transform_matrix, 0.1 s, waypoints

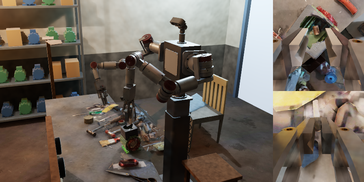R 468 -339 20, -12 53 -84, 97 23 0, 8. L 497 379 210, 4 -4 -100, -70 -71 0, 24. Camera 943 1736 899, -32 -88 -34, -94 35 0
right matrix: -0.194 0.973 -0.123 0.468 0.815 0.230 0.531 -0.339 0.545 0.003 -0.838 0.020; gripper: 0.008
left matrix: 0.709 -0.704 0.043 0.497 -0.703 -0.710 -0.043 0.379 0.061 0.001 -0.998 0.210; gripper: 0.024

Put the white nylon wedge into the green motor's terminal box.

right matrix: -0.197 0.973 -0.123 0.469 0.816 0.232 0.529 -0.340 0.543 0.004 -0.840 0.022; gripper: 0.000
left matrix: 0.680 -0.732 0.049 0.497 -0.730 -0.681 -0.047 0.377 0.068 -0.004 -0.998 0.210; gripper: 0.026
